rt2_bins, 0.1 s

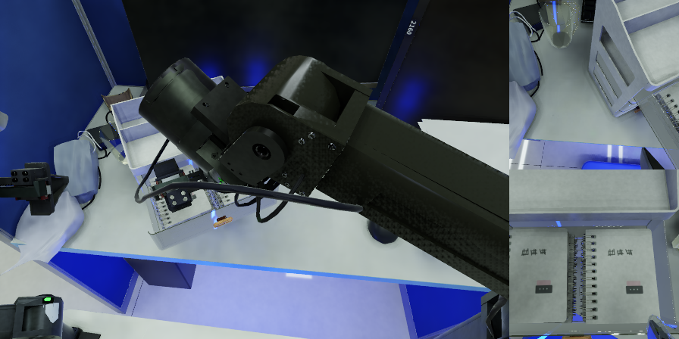R 213 27 287, 51 32 -80, 52 -85 0, 87. L 157 275 295, 72 0 -70, 8 -99 9, 88. Camera -37 -57 616, 62 7 -78, 12 -99 0

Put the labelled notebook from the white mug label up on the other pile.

0 128 127 129 128 128 128 0 128 128 128 128 128 128 0
